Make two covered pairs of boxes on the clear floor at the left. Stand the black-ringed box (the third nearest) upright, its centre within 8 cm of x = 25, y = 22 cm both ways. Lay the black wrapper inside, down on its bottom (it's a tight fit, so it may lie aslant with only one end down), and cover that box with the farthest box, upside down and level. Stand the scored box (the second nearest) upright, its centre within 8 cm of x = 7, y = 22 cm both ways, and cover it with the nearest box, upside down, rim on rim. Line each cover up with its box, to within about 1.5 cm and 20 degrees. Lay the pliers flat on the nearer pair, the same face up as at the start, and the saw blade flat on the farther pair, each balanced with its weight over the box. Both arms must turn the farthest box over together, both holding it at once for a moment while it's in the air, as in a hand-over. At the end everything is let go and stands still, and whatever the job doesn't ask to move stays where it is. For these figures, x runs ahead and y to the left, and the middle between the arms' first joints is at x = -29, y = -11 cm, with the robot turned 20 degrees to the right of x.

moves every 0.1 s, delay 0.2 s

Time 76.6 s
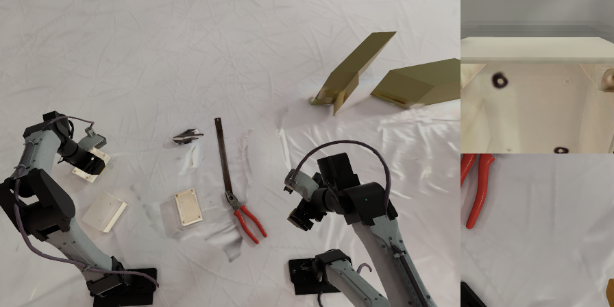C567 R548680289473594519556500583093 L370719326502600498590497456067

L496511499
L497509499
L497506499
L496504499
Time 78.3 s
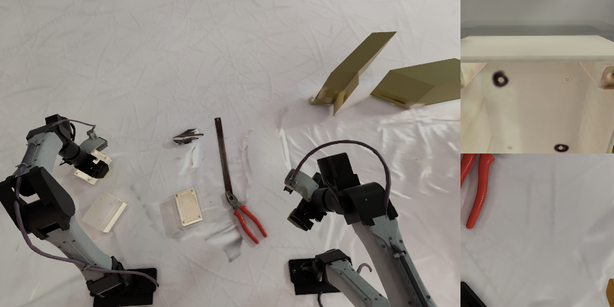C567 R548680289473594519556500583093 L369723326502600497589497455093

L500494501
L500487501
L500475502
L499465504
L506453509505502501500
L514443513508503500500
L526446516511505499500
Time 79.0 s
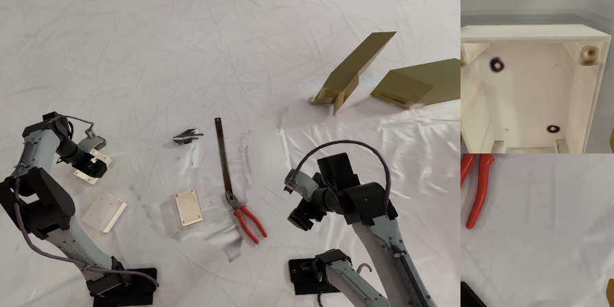C567 R548680289473594519556500583093 L369718325504600494589494456093

L535448521514507498500
L540456520514507497500
L543463519514507495500
L545467518513507494500
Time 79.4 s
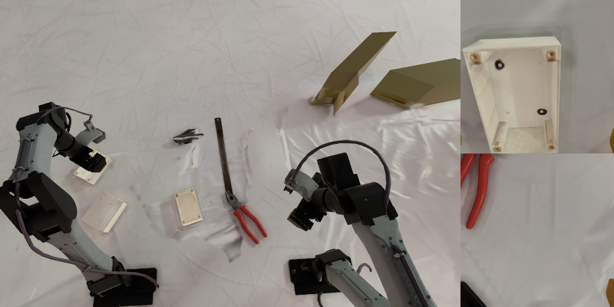C567 R548680289473594519556500583093 L374707328504600498587496451093

L544470515512507493500
L547474516512507492479
L548477516513507492479
L547479513512507492489
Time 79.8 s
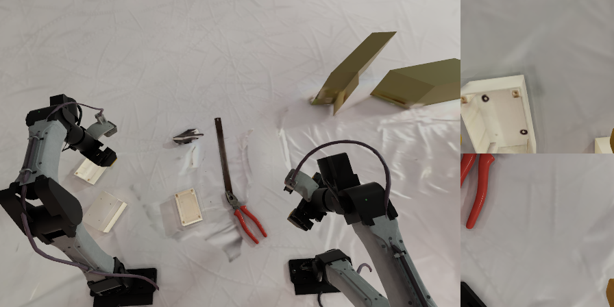C567 R548680289473594519556500583093 L386702333508600506582497443088

L549481510510508491500
L550484510510508490500
L548485510509507491500
L549486509509508490500
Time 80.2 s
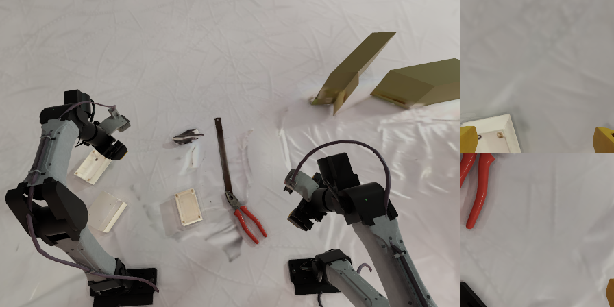C567 R548680289473594519556500583093 L399700339514598514577498436072

L550485510509508490500
L548485508509508490500
L550486508508508489500
L551488507508509489500
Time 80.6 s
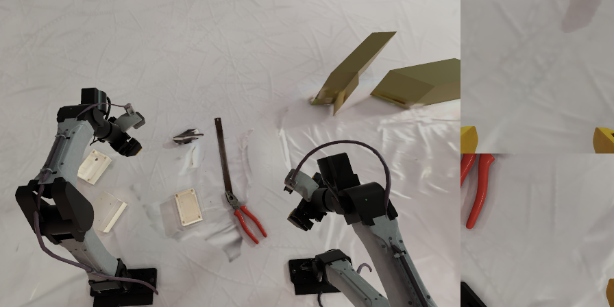C567 R548680289473594519556500583093 L411700344522596519571498429072

L548489507507508489500
L547492505506509489500
L544495505505508489500
L540498503503508490500
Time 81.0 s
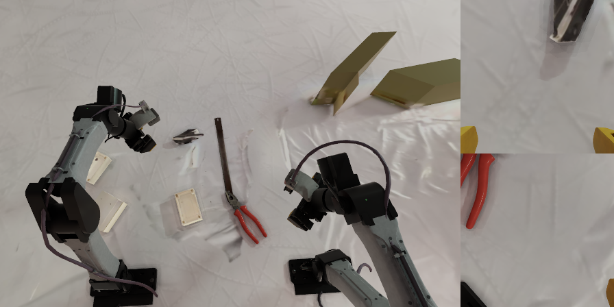C567 R548680289473594519556500583093 L425699349530592525564500423072

L536501501501507491500
L527502499500505493500
L524502500500504493500
L522500501500504494500
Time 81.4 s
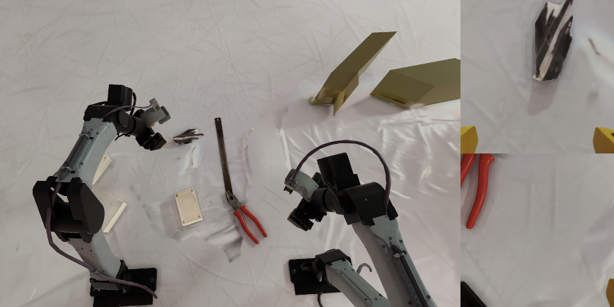C567 R548680289473594519556500583093 L434698351537589527558500419072

L522501501500504494500
L522500501500504494500
L521497502502504494500
L521495503502504494500
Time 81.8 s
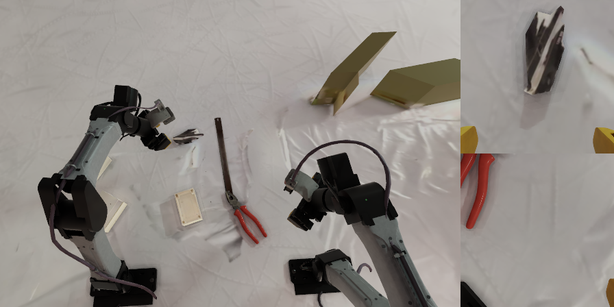C567 R548680289473594519556500583093 L438700352540588526556498417072

L521495502502504494500
L519496502501503495500
L516495502501503495500
L513494501501502496500
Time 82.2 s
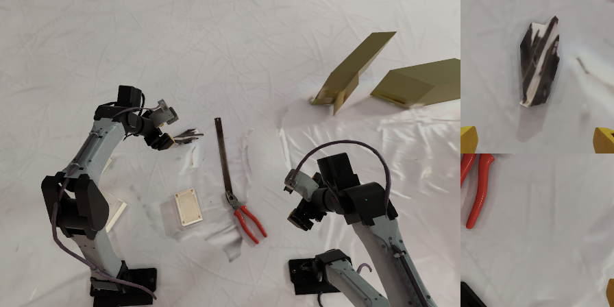C567 R548680289473594519556500583093 L441701353543587526554498416072

L512493502501502496500
L512492502502502496500
L512491502502502496500
L510492502502501496500
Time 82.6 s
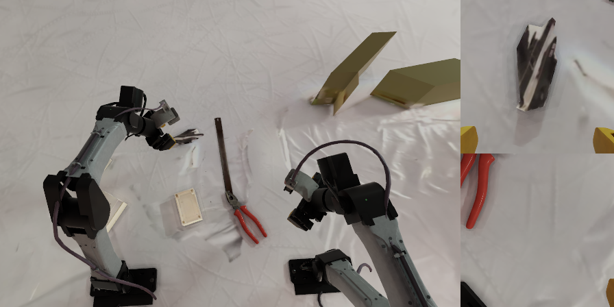C567 R548680289473594519556500583093 L442702353543587525553498416072

L506493501
L503495501
L501496500
L500497501
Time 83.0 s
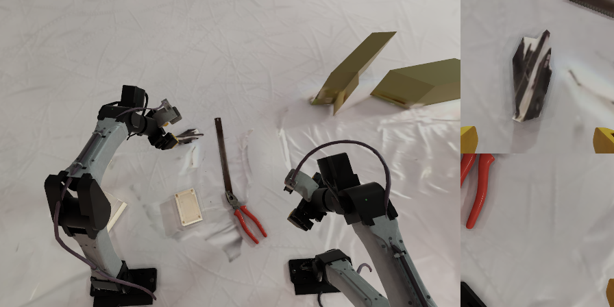C567 R548680289473594519556500583093 L444700353546585525552497415072

L500497501
L500497500
L500497500
L500497500
L499498500
L499498500
L499498500
L499498500
L500498500
L499498500
L499498500
L500505501
L501512503
L502527504498499501500
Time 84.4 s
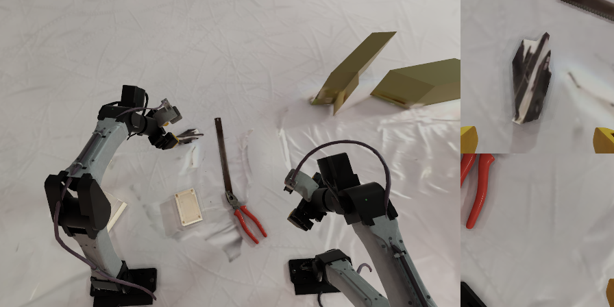C567 R548680289473594519556500583093 L445700353547584526552497415072

L503543502496498501500
L503549497493498501500
L503558493489498502500
L503558494489498503500
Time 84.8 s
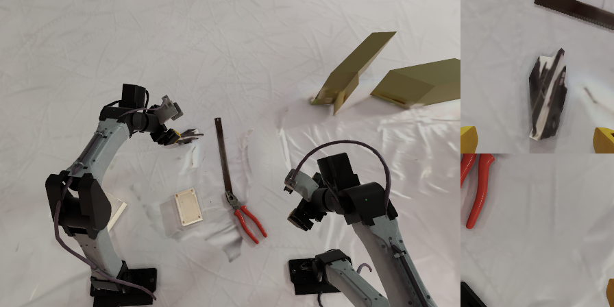C567 R548680289473594519556500583093 L446700358548581533553503415072

L502552495491498503500
L502548494491498503500
L501545493491498502500
L501543493492499502500
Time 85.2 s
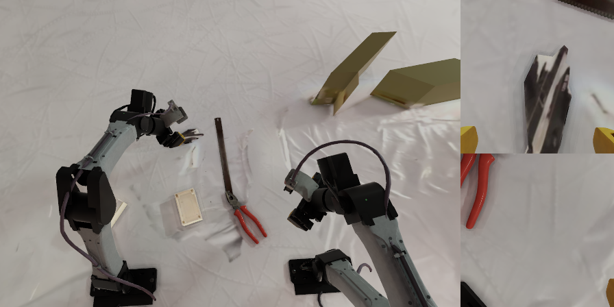C567 R548680289473594519556500583093 L448709360548582532553502415072

L501542492492499503500
L501540491491499503500
L501540491491499503500
L499536491492499502500
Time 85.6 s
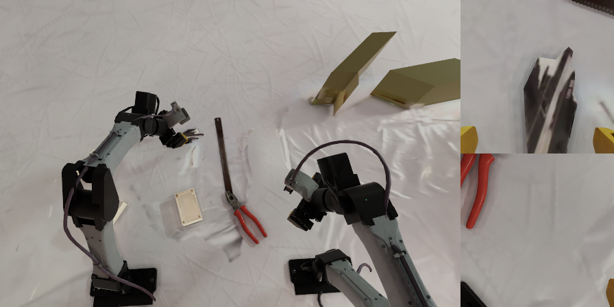C567 R548680289473594519556500583093 L450712361548582532553502415072

L499534493493499502500
L499534493493499502500
L499535492492499503500
L499533491492499503500
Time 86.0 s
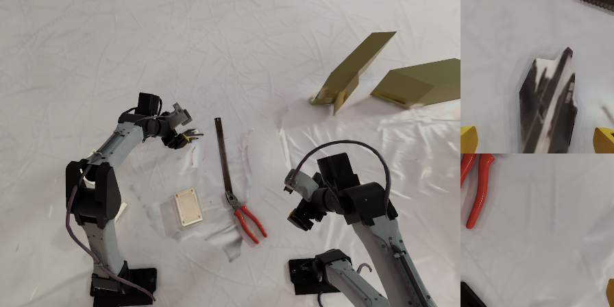C567 R548680289473594519556500583093 L451715361548582531553501415072

L498530491493499503500
L497527492494499502500
L497526492494499502500
L497527491493499502500
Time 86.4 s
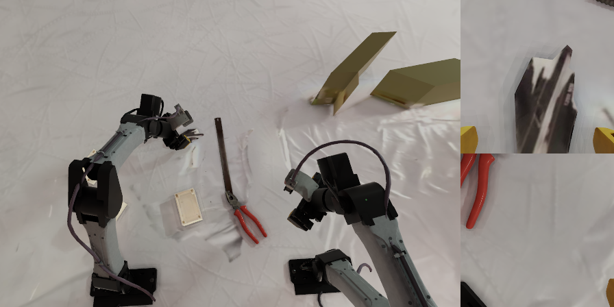C567 R548680289473594519556500583093 L451717361548583530553500415072

L497525491494499502500
L497518493495499502500
L499508496
hold
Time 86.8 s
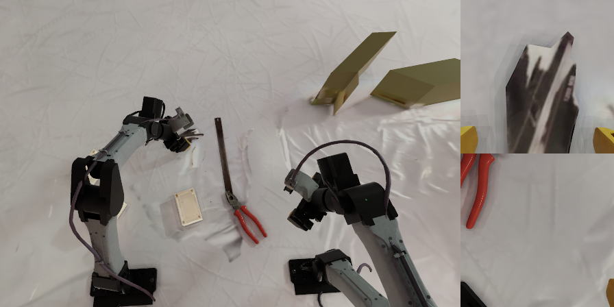C567 R548680289473594519556500583093 L451722360546584527554497416072

hold
hold
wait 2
L500499500500500500460
L500499500500500500460
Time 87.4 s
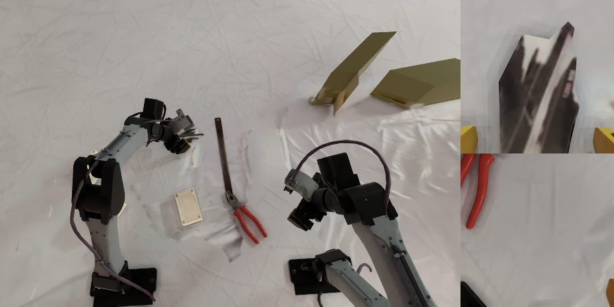C567 R548680289473594519556500583093 L451724359546585526554497416072

L500499500500500500463
L500499500500500500476
L500499500500500500479
L499499500500500500480
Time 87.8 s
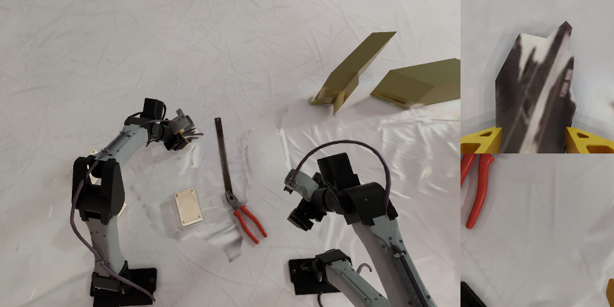C567 R548680289473594519556500583093 L451724359546585526554497416035

L500499500500500500481
L500499500500500500481
R493501501498502501500 L500493500500499500490
R485502501497503501500 L499487500500498501490
R472505502494506501500 L498476501500495502490
R464506504493509501500 L496465502500494503490
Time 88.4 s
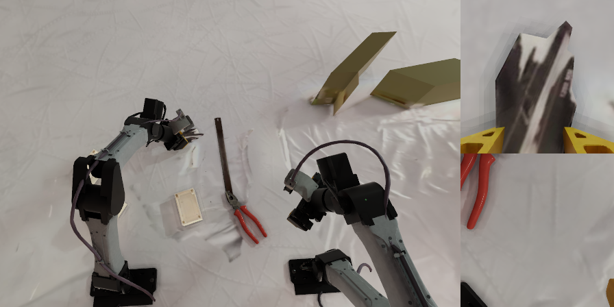C567 R547681288473595518556501583093 L451724359546585526555496416033

R466505506493511501500 L495460505502493504490
R465503507494513500500 L486454506505491505490
R462502508494513500500 L478447505507490505490
R463502508494513500500 L474446504507490504490
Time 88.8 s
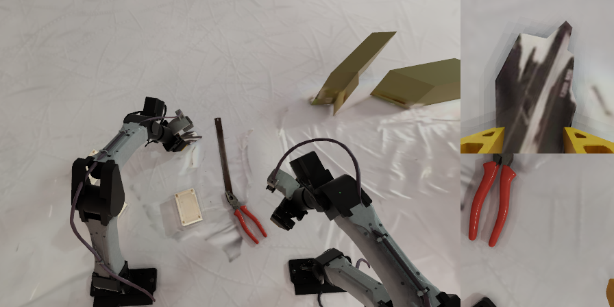C567 R536684288473596510558508581093 L449722355541589520559491420033

R463503508494514500500 L468454500506490504490
R461503508494514500500 L458465496505489504490
R461502508495513499500 L455474493503489504490
R460503508495513499500 L454479488501490505490
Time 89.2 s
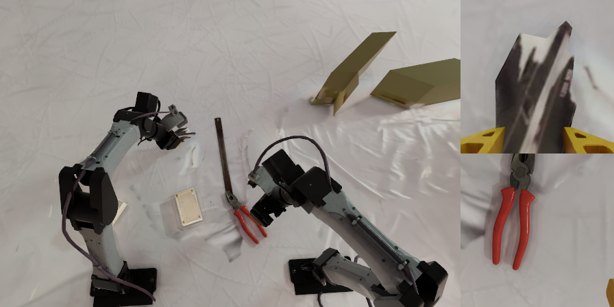C567 R523687289474596504565515574093 L443711353535591524565495424033

R459503508495513499500 L455481487501491505490
R461503508496512499500 L458481487502492504490
R460504508496512498500 L457480487502492504490
R458504508496512497500 L456479486501492505490
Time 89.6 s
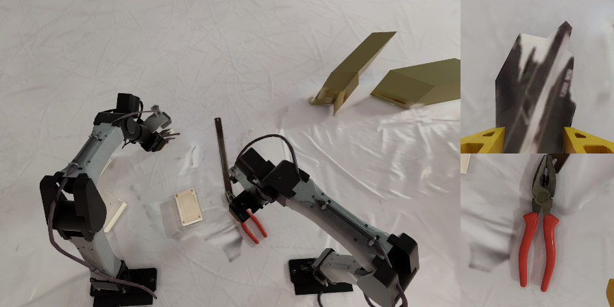C567 R511689290476597499573519566093 L430708348528593525573496432033

R459504508496511497500 L458481486501493505490
R460506506496512496500 L457481486502493505490
R460506506496512496500 L456482484501493505490
R462506505496511496500 L458482485501494505490
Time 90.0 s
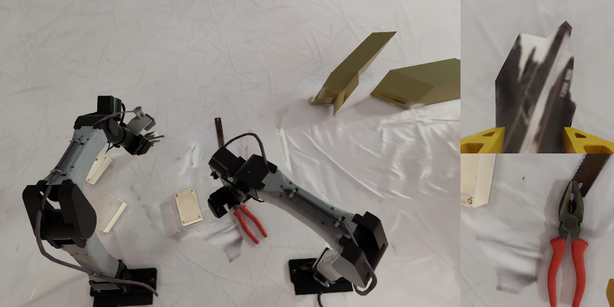C567 R497691291479598495579520558093 L417706343523594524580496440033

R462506505496511496500 L457482485501494505490
R460507505497511496500 L457482484501494506490
R461507505497510496500 L459483484501494505490
R464507504497510495500 L458482484501494505490
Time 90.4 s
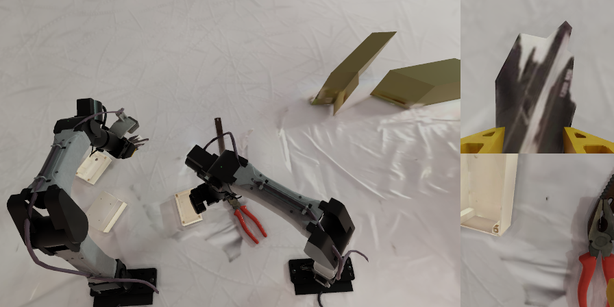C567 R484693292482598491585520549093 L404703338518596523585497447033

R466507505498510496500 L457483483500494505490
R467507504499509497500 L458483485500494506490
R474506503499507497500 L457480487501494506490
R479506503500506497500 L455477488502495506490
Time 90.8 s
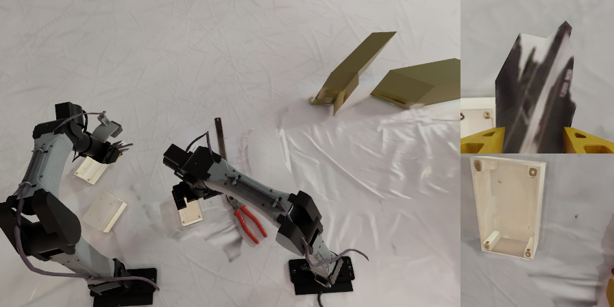C567 R473695293486598489590518540093 L392702331513597519589497454033

R483505503500505497500 L456475491503495506490
R489505502501503498500 L456478492503495507490
R493505501 L460483493503496507490
R498503500 L464487493502496506490
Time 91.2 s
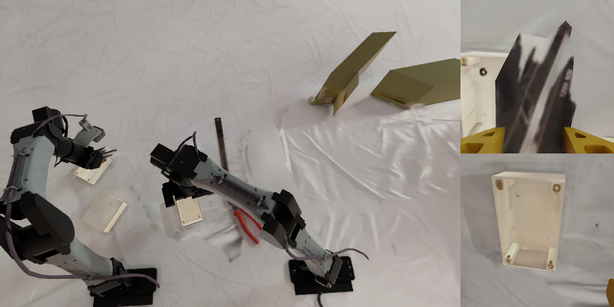C567 R466696294487598488592517535093 L380700325509598515592497462033

R499503501 L468489494502497505490
R499503501 L477489498502499504490
R499503501 L483495500502500504490
R499503501 L487500502502500503490
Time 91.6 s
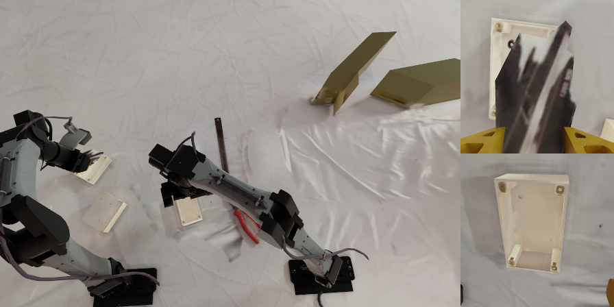C567 R465696293487598488593516534093 L371699322505599514594500467033

R499503500 L488504502502500503490
R500502501 L487507501
L489510498
L490511497
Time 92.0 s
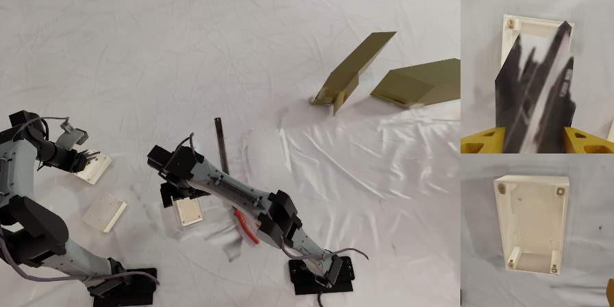C567 R465697293488599489593515534093 L369699322504599516594502467033

L491511497
L491509498
L492507498
L492505499
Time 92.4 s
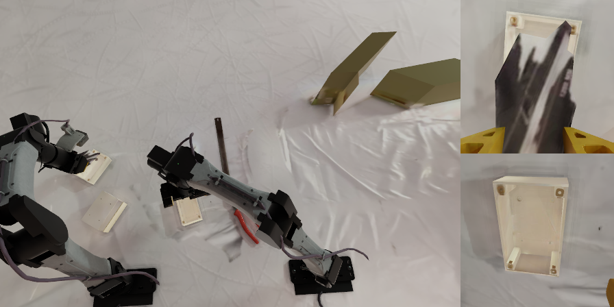C567 R465697294488599489593515534093 L368701322503599516594502467033

L493505499
L493505498
L494504498
L496503499
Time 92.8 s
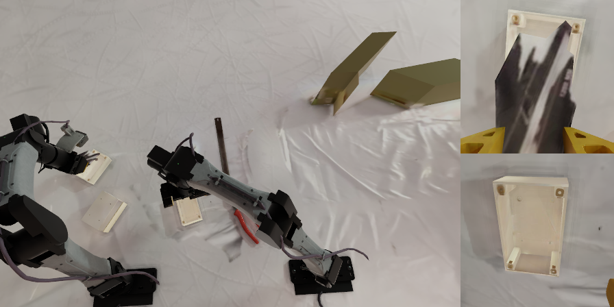C567 R465697294488599489593515534093 L367702322503599516594503467033

L498501500
hold
hold
hold
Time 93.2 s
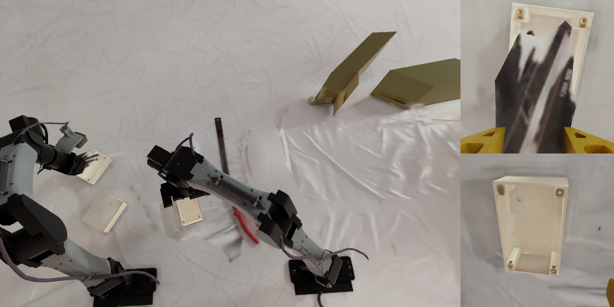C567 R465697294488599489593515534093 L366703321502599516594503467033

R499506496499500498500 L500505500
R498513493498500496500 L501510500
R496525487496500493500 L501516500500500501490
R495534482496499491500 L502519499
R495529483496499492500 L502516499
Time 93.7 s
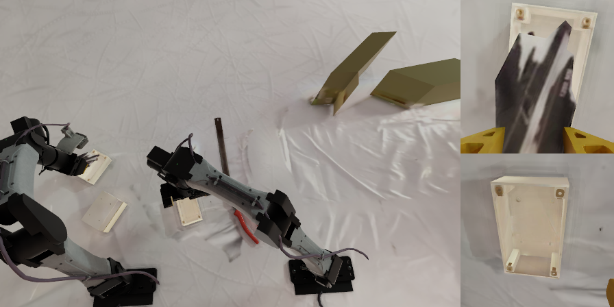C567 R465698293489599488593514534093 L366704321502599517594504467033

R497526486498499493500 L503513499
R497521491499500496500 L503510502
R498519493499500496500 L503509502
R500516494499500497500 L504506501
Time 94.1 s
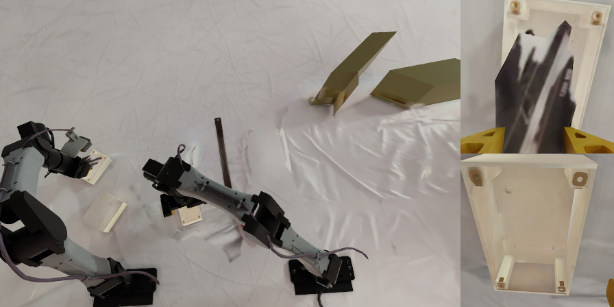C567 R464709288500599483594506534093 L365710321501599517594505467033

R501518494499500497500 L504505502
R501516495 L504504503
R502516494499500496500 L504505504
R503515494499500496500 L504505503
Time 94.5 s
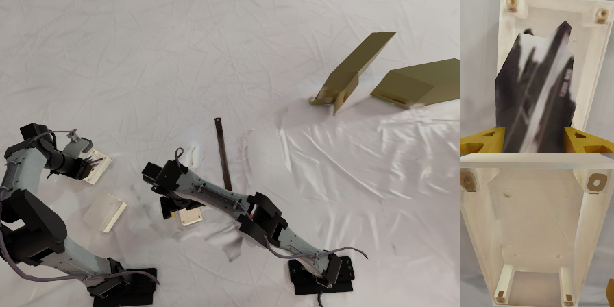C567 R463713287501598482594505534093 L365712321501599517594505467033

R502515494499499497500 L504505503
R502514495 L505505503
R502515495 L505505504
R503513494499499497500 L506504503
